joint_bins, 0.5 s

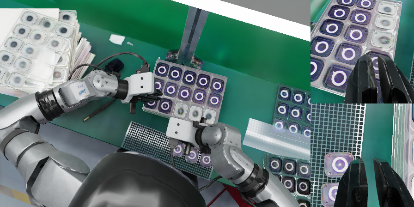R joints -44 -39 55 -31 1 59 56, 185 -19 54, -8 44 -89, 98 19 1, 11. L joints -17 68 -24 -27 -44 28 -28, 248 78 106, 34 -75 -56, -91 -42 1, 8. Camera 102 20 720, 20 9 -98, 43 -90 0

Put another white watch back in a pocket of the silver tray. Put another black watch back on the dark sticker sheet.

120 133 127 135 129 129 132 32 179 148 169 121 112 103 132 20
